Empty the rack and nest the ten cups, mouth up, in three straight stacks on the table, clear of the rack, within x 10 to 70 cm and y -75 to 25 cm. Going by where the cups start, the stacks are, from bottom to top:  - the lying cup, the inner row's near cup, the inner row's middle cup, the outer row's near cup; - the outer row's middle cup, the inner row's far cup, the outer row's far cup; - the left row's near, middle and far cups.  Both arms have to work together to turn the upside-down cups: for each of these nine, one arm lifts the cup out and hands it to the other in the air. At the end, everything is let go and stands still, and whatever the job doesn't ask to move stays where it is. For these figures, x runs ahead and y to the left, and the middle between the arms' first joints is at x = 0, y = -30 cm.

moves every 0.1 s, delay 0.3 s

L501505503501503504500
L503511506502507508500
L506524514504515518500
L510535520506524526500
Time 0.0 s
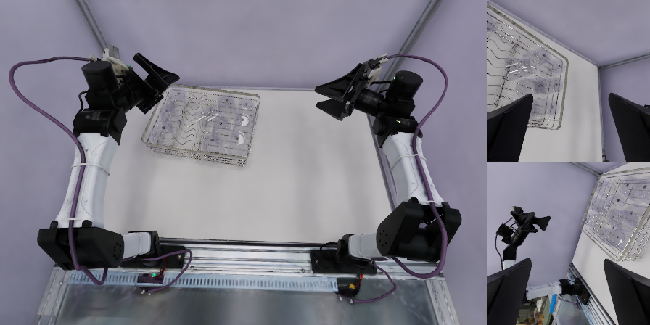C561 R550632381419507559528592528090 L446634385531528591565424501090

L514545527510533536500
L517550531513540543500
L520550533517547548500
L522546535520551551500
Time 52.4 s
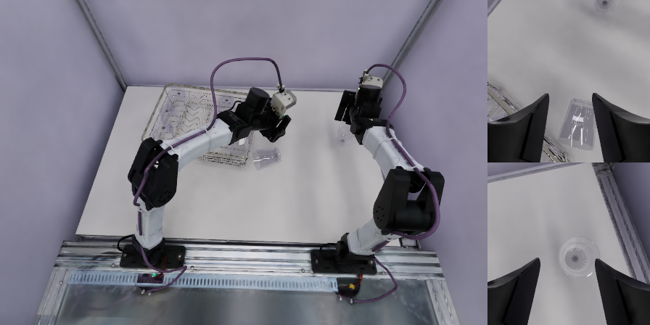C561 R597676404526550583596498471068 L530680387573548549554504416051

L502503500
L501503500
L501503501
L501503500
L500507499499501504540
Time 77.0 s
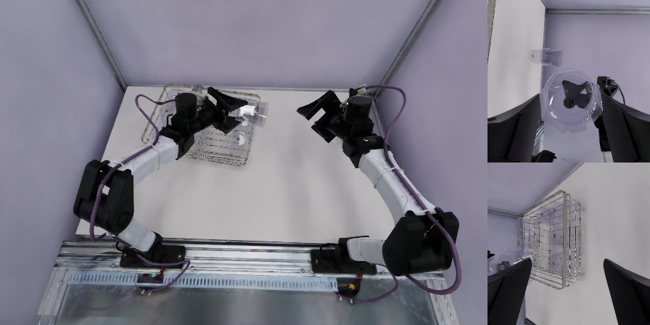C561 R548662387463537585559580491089 L500659386571517569513401510068

R456457491504500537500 L496479496508497495490
R478469498503502526500 L496481496507497496490
R492482501501503516500 L497483496507498497490
R500491502500502509500 L498487497505499498490
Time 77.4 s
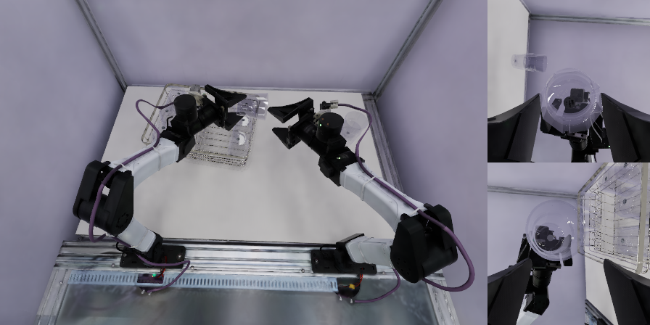C561 R521654379443512581518598498089 L500654387569509572504401509068

R501496502499501505500 L499493499503499499490
R501501501498501503500
R500503501498500502500 L501504501
R500504500 L501504500
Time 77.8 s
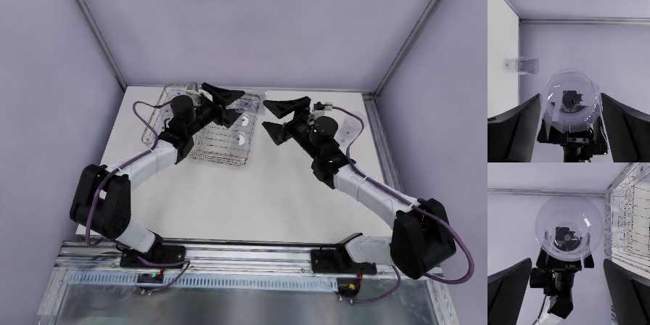C561 R517648379443500582502600501089 L499649386567502574500400503068

R500504500 L501504500
R499504499 L500504501
R499502499 L500504501
L500504501
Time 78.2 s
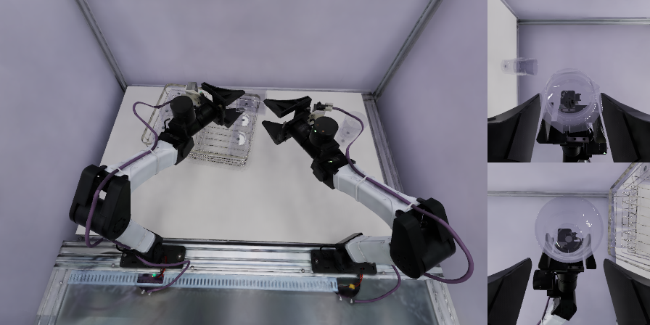C561 R518647379444499583500600500089 L499649386567502574500400502068

L500503501
L500503501
L500503501
L500503501
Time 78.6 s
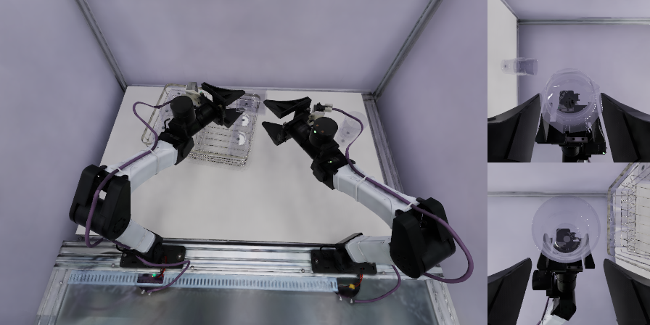C561 R518648379444500583500600500089 L499649386567502574500400503068

L500503501
L500502501
hold
hold
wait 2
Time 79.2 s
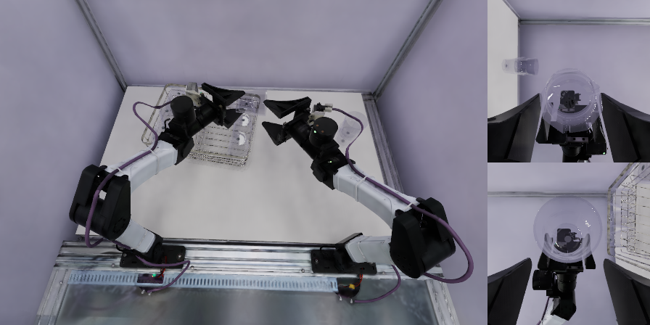C561 R518648379444500583500600500089 L499649386567503574500400503068

R500501501
hold
R497501508
R495500515
R492498524
R491491531
R493483530504501502500 L501499499
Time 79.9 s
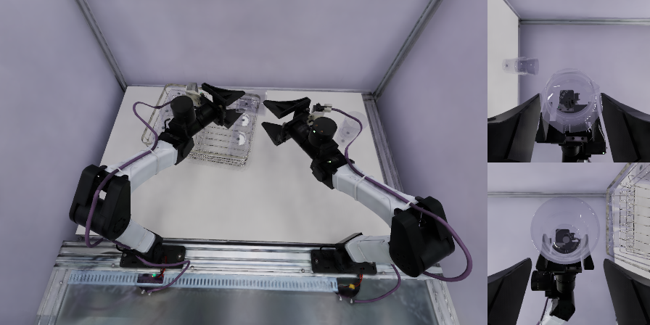C561 R517650380444501583500600498089 L499649386567503574500400504068

R496484527503502502500 L502496497
R501487518503502501500 L503496496502503499490
R503489513502502501500 L503495496502503499490
R505489509502502501500 L502495497502502499490
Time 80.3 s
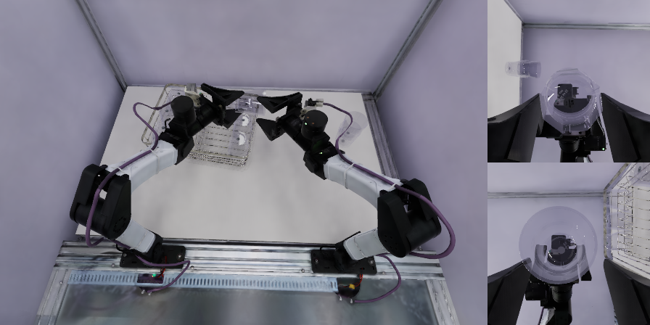C561 R513652387442502581500600497089 L498650387565504576501400505068

R505490508 L502495498
R505490508 L501496499
R505490508 L500496499
R505491506 L500497500
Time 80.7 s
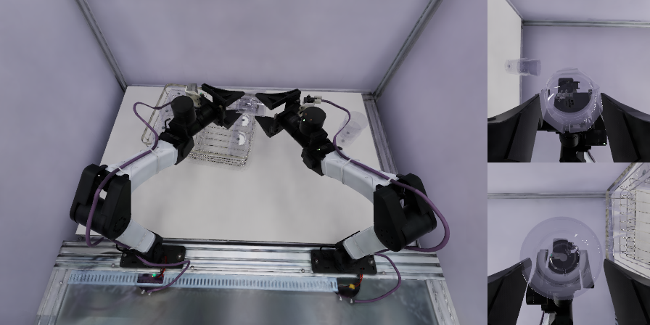C561 R512651389442501581500600498089 L499650387567504574501400505068

R503494504
R501498501 L499502501
L499503501
L499503501
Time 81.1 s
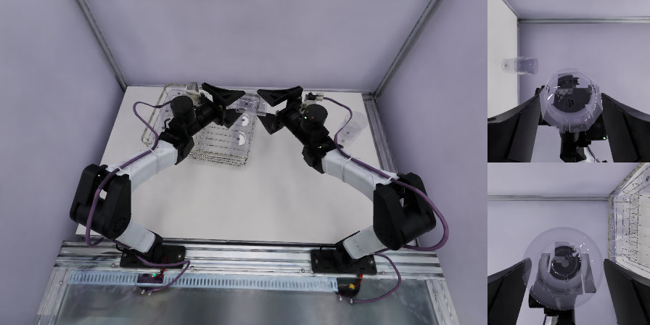C561 R513649391443500582499600500089 L499649386568502573500400502068

L499503501
L499503501
L499503501
R500499499500501500479 L499503501
R500499499500501500479 L499503501
R500499499500500500483 L499502501
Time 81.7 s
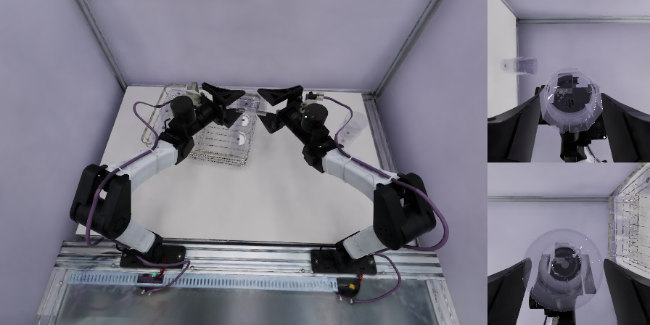C561 R514649391443500582499600500089 L499649386568501573500400502068

R500500499500500500487
R500500499500500500487 L499501501500500500515
R500500499500500500487 L499500501500500500515
L499500501500500500514
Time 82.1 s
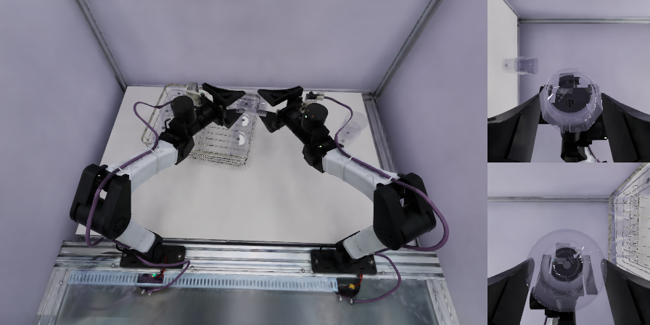C561 R514649391443500582499600500083 L499649386568502574500400503068

R499496499
R499494498
R499494498
R499494499
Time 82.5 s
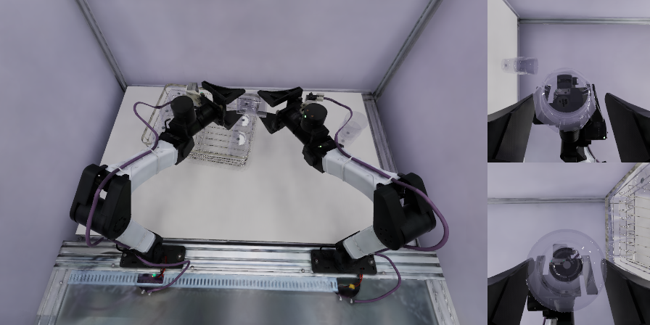C561 R514650391444502583500600497083 L499649386568502574500400503081

R501494499 L499501499
R502494499 L498501499
R509495499 L491501496
R515495499502500500490 L485501494
R533496501501501493490 L481504491502502504500
R549497502501502487490 L481505489505505508500
R568501504500504474490 L490512489511510518500
R578505506498505464490 L499523490515515527500
R587509509496505452490 L506536492520520538500
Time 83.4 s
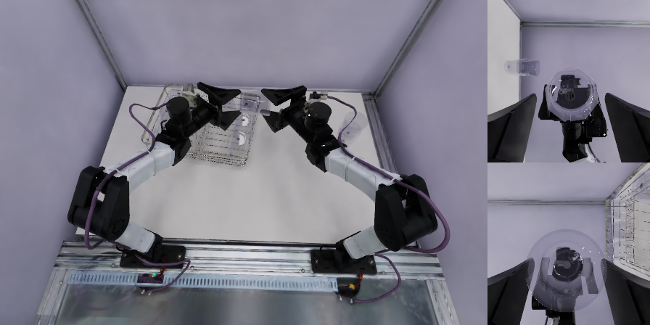C561 R519649392445502584502600499082 L495650386566502575500400503081

R593513509494505445490 L510541494525524545500
R597523508492506438490 L511547497529527552500
R598535507489506435490 L510554497531529556500
R594546510486507434490 L509559495532530559500
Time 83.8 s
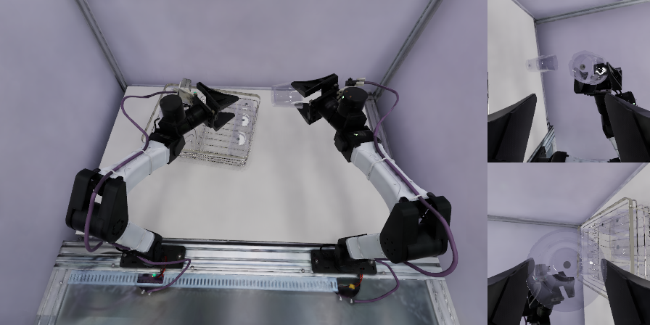C561 R546645397459516590532595498082 L493654385573507568521403487081

R594554513485509435490 L508562494532530560500
R587553512486509440490 L508562491530530558500
R581544512489509445490 L505560492528528556500
R566529510493507455490 L499553495525523550500
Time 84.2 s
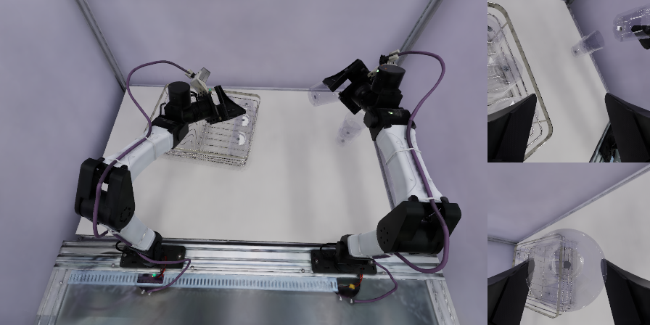C561 R574645401484536592577563489082 L495665387579524557556433451081

R553519510495506464490 L496545498522520544500
R536511507498504476490 L494533499515514533500
R523508505498502486490 L494523500510510523500
R515508502498501492490 L494514500505506515500
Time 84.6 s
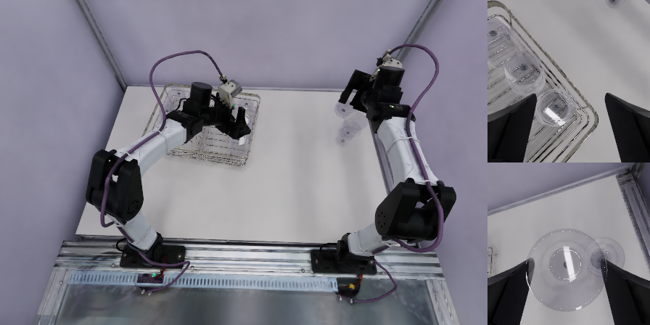C561 R594657404512547587596518477082 L498678386575546547561481423081

R511510501498501496490 L496509500502504509500
R509510501498501497490 L499507499500503506500
R508511501498502498490 L501506498499503504500
R507511500498502499490 L502506498499502503500
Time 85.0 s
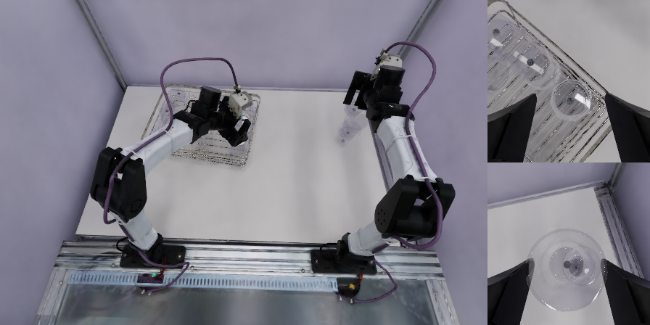C561 R599657405520545587597504476082 L496684387568555547555503417081

R504510500 L502505497498502502500
R502505500 L502504497
L501503498
R499498500 L501501499
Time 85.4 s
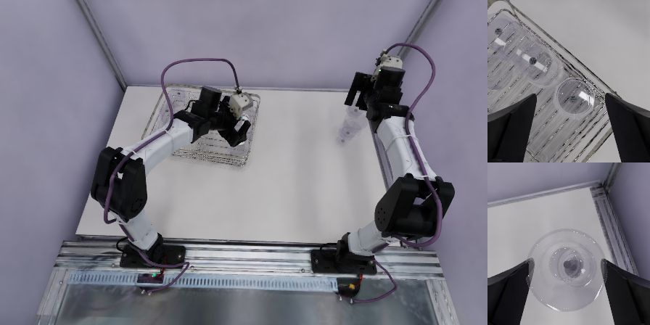C561 R601659405522545586597502475082 L496684387567557547554506416081

R499498500
hold
hold
hold
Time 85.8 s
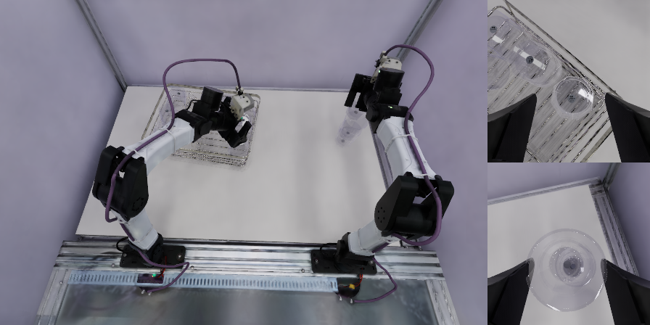C561 R601660405522546586597502474082 L496685386567558546553505416081

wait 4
R502500499 L500504499499500500500
R506500497 L499509499
R510505496 L498518499496500502500
R514510494 L498528499494500503500
R510513495 L498536499492500504500
R505511496501499500490 L498539499492500504500
R499502499502498499490 L498532498493500503500
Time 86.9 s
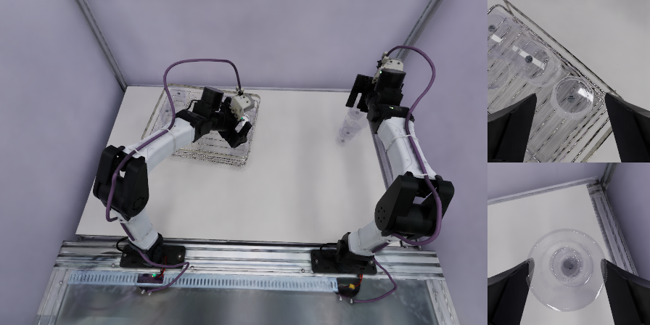C561 R603661405523547585596502473082 L496687386566559545553505416081

R497496501503497499490 L498525498494500502500
R497492501504497499490 L498516498497500501500
R497492500503498499490 L498509498
R496494499502498500490 L498505498
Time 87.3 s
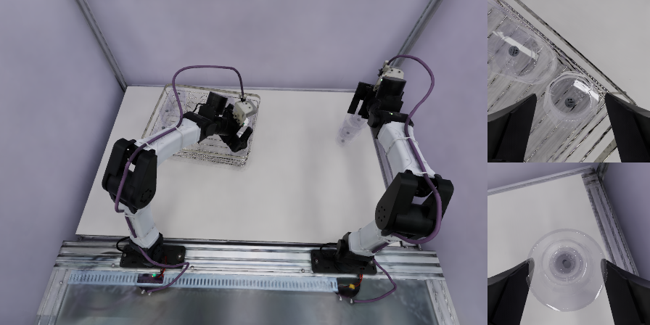C561 R606667403524549584596502471082 L496696387564565540553500415081

R496493499502498500490 L498505498
R497493499502498500490 L498505498
R497493499502498500490 L498505498
R497494499 L498505498
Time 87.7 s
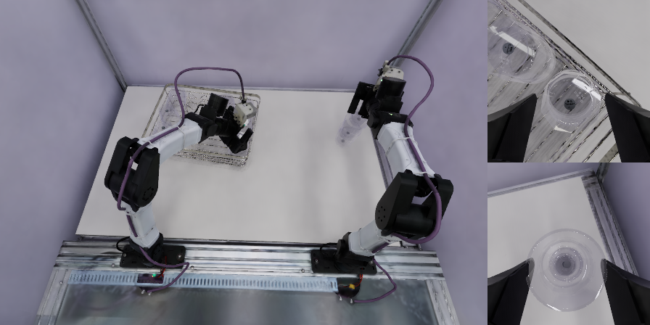C561 R606667404524548585596502471082 L496698387563566540553500415081

R498496499 L498505498
L498503498
R499502500
R500503500
R500502500
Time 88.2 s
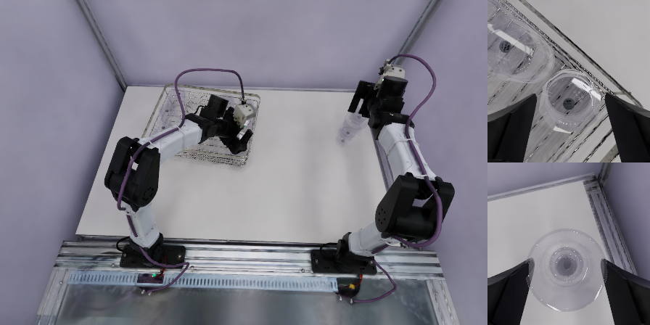C561 R605665403523546586596502473082 L496699386564567539553499415081

R500502500
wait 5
R500507501498500500490 L500499500500500500469
R500513502497500500490 L500499500500500500469
R500524504494500501490 L500499500500500500476
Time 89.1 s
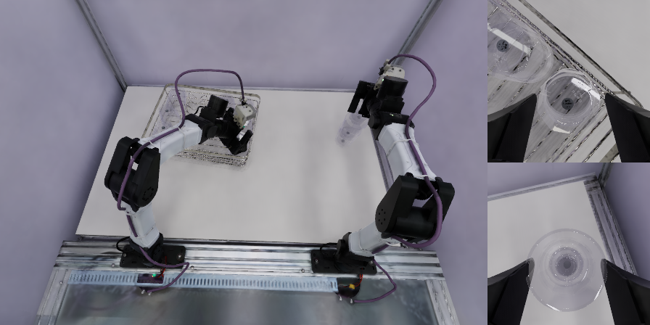C561 R605665403523546586596502473082 L496700386564567539553499415081

R501535506491500501490 L500499499499500500483
R501542508490500501490 L500496500499500500483
R501544508489500501490 L499494500499500500483
R501532505492500501490 L499479500
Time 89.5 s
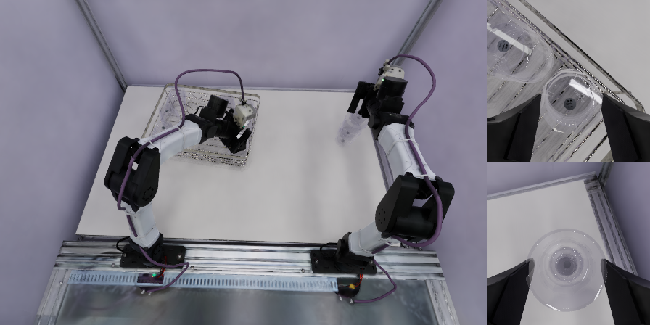C561 R605666404523547585596502473082 L496700386564567539553499415068

R501521504495500501490 L499464500
R500512502497500500514 L499444500
R500508502498500500508 L499427502
R500509501498500500508 L499423501503501499490
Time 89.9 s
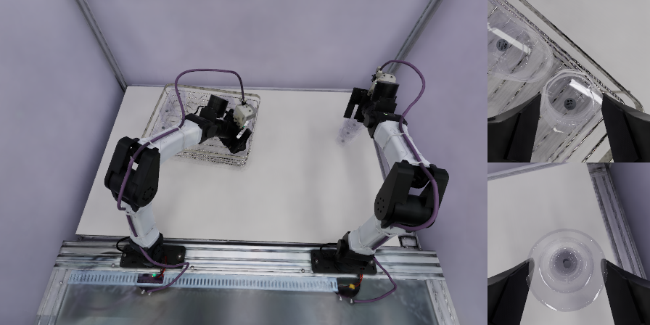C561 R606677406522554581596501473082 L496699385563568538553498415068

R500509501 L498424498
R499505498497500500500 L496434495501500498490
R499500495496500500500 L495443493499499498490
R498486489496500501500 L494455496494495491490
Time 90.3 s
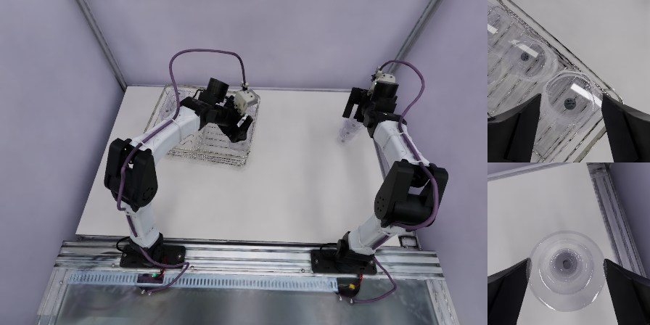C561 R606677406522554581596501473089 L496683387563567538553499415068

R496472484496500501500 L493461500490491484490
R490460481498500503500 L492467505484485473490
R485451478500499505500 L493466508480480465490
R467460476501498515500 L497461508477476455490
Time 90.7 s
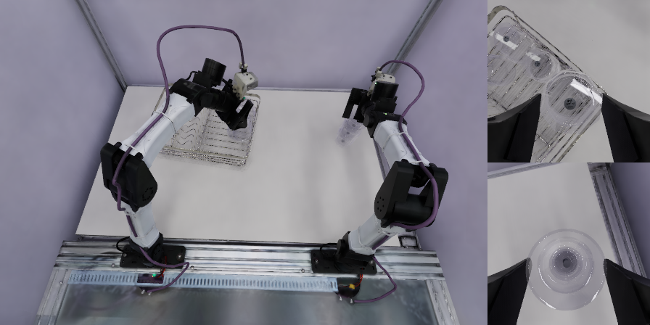C561 R606677405522556580596501473089 L496668387566565539553497415068

R453473476500497524500 L501456506476474448490
R429484474500495536500 L505452503476471443490
R414487472500493545500 L508446504477470439490
R400485468501492553500 L513445503479469439490
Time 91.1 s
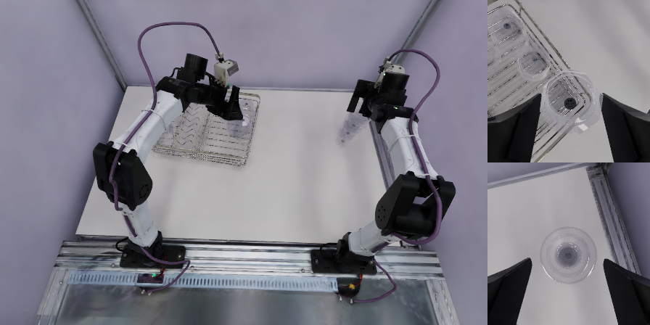C561 R603664401520554582596505474089 L492666389573555540565463433068

R393485464500492559500 L514444503480469439490
R388483465500492563500 L515445502483471443490
R386478469502492565500 L513446504486471448490
R391473473503493564500 L512447504492475456490
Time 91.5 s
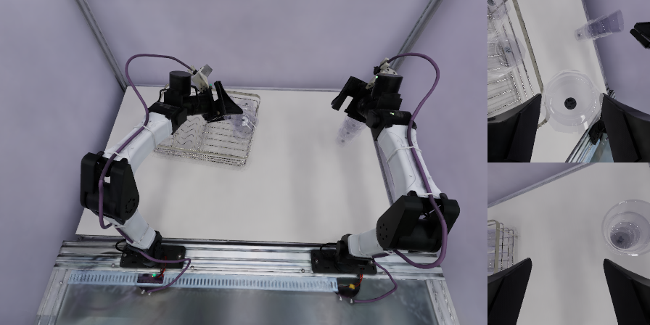C561 R580659395494552585590541482089 L493664387579534551552419473068

R397468476504494562500 L508450505495478464490
R411463481504495557500 L500454508500483474490
R423460485505497553500 L495460509503487482490
R446462492505500543500 L493466508505491488490
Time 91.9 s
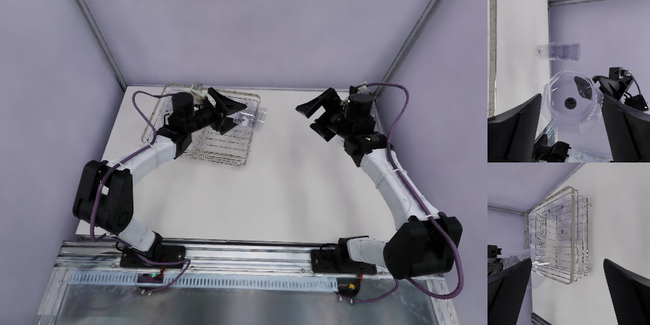C561 R546659385460537584556582491089 L499660384574517565519402503068

R463468498504502535500 L494472505506494492490
R482478504502504523500 L495475503506495494490
R494486506500504514500 L496477502506496495490
R500492505499504508500 L496480502506496496490
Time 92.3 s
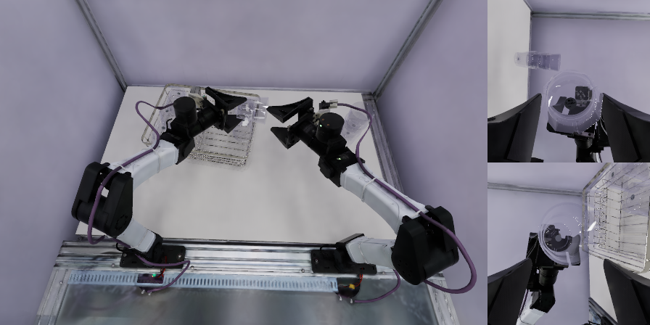C561 R520653378442511581516599499089 L500655385570510571505400508068

R501498504498503505500 L498485501504498497490
R500502503498502503500 L500493501
R499504502497501502500
R499505502 L502502500
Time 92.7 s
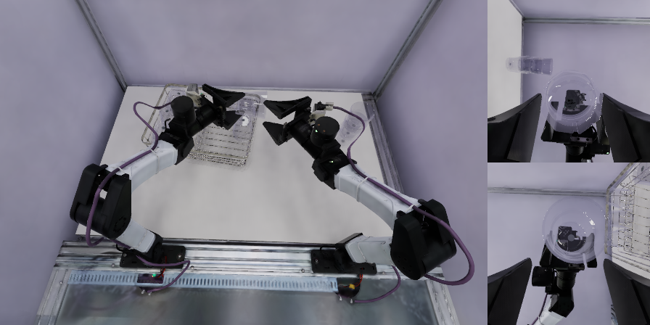C561 R518648379443500582502600502089 L499650386568504574501400504068

R498507501 L502502500
R498506501 L501502500
R499505500 L501502500
R499503500 L501502501
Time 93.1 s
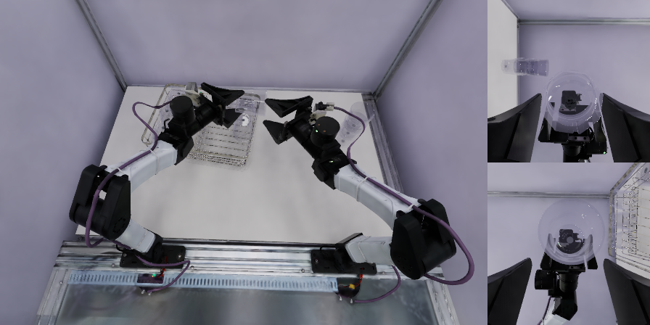C561 R518647380444499583499600501089 L499649386567502574500400503068

R500502499 L500502501
R500502500 L500502501
R500502500 L500502501
R500502499 L500502501
R500502499 L500502501
L500502501
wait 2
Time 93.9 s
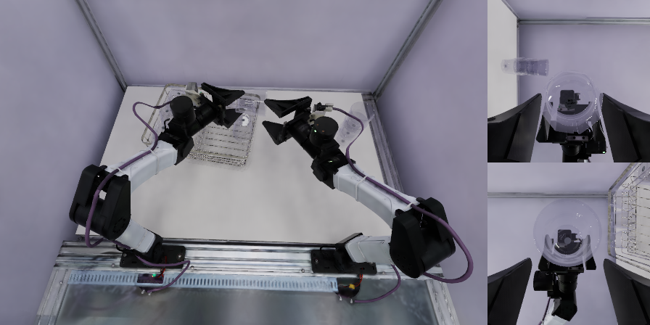C561 R518648380444500583499600500089 L499649386567502574500400503068

hold
hold
hold
hold
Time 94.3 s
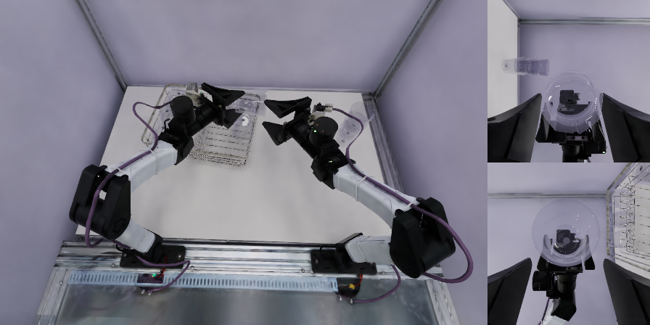C561 R518649380444501583500600499089 L499649386567502574500400503068

R500499500
hold
R497500507
R495500514
R491499523
R489493530
R489484528505500502500 L501497499
R492484524505500502500 L503494497
R497486516504500502500 L502494497
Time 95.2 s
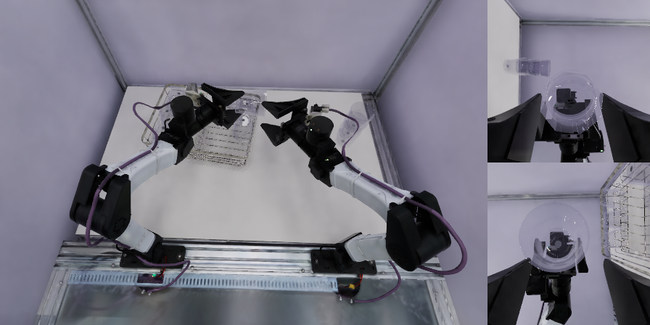C561 R516653383444505583501600495089 L499650387567504575501400505068

R500487511504500501500 L502494497
R502488508503501501500 L502493497
R502488508503501501500 L502494498
R502488508503501501500 L502494498
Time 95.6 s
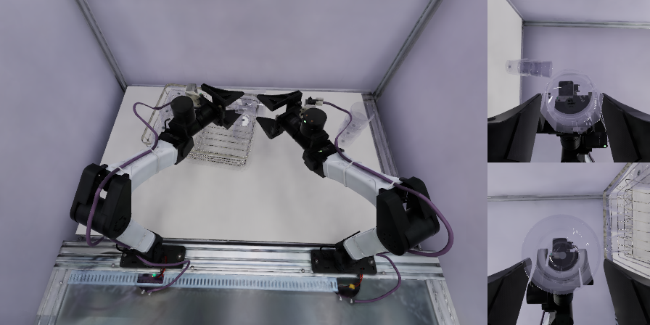C561 R513652388443503582501600496089 L498651387566505575501400505068

R502488508503501501500 L501494498
R503490507503501501500 L501496498
R503494504
R502496502 L497501501
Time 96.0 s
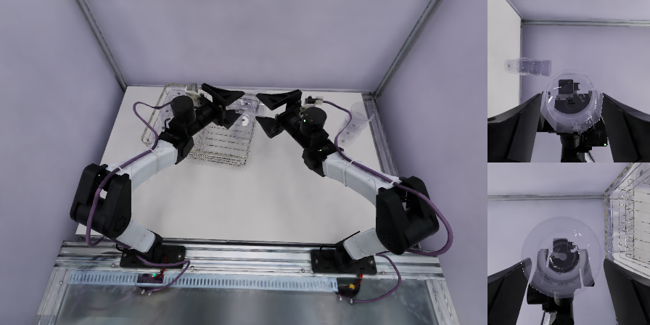C561 R513651388443502582500600497089 L499650387567504574501400504068

R500496500 L497501501
R500497500 L497501501
R500497500 L497501501
R500497500 L497501501
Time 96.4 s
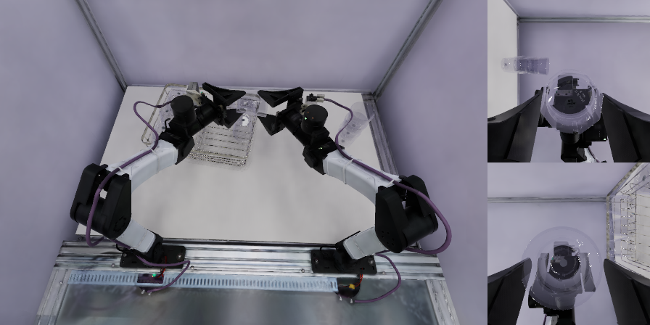C561 R514650390444501583500600498089 L500649386568502573500400503068

L498502501
L498501501
L498502501
L498502501
L499502501
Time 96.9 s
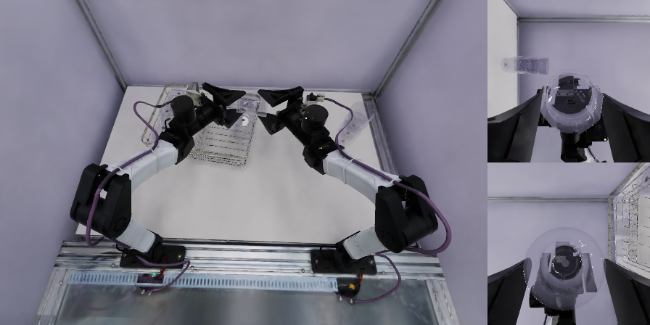C561 R514649390444500583499600499089 L500649386568502573500400503068

L499503500
L500503500
R500500500500500500479 L500503500
R500500500500500500479 L500503500
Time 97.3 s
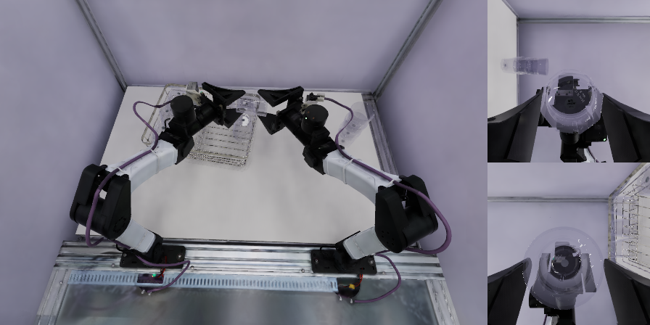C561 R514649390444500583500600500089 L499649386568502573500400503068

R500500500500500500484 L500503500
R500501500499500500487 L500503500
R500501500499500500487 L500502500499500500515
R500501500499500500487 L500502500500500500515
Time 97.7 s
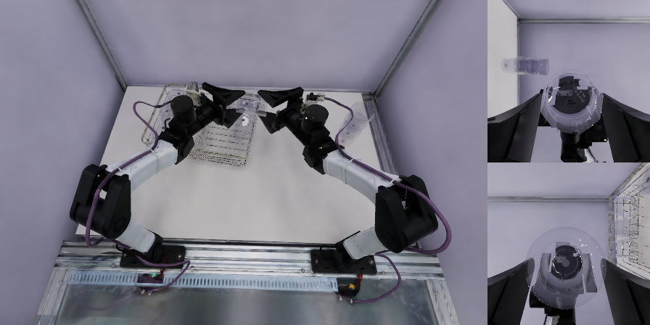C561 R514649390444500583499600500082 L499649386568502573500400503068

L500502500500500500514
L500503500
R500497499 L500504500
R500497499 L500504500
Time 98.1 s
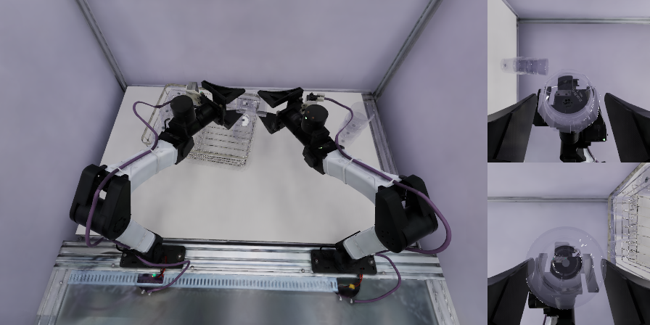C561 R514649390444501583500600499082 L499648386568502573500400503081

R500497499 L500504500
R501497499 L499504500
R502497499 L498504499
R509497499 L491504497
R515497500 L486503494
